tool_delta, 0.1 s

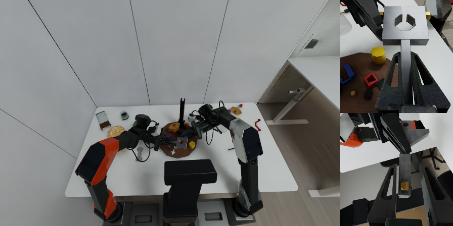R 53 657 358, -90 24 -36, 28 96 -8, 26. L -1 668 332, 96 22 -17, -17 -1 -99, 10. Camera 831, -2 79 62, 100 2 0

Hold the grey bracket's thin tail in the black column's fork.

R496497508498500499501 L500500500500500500490
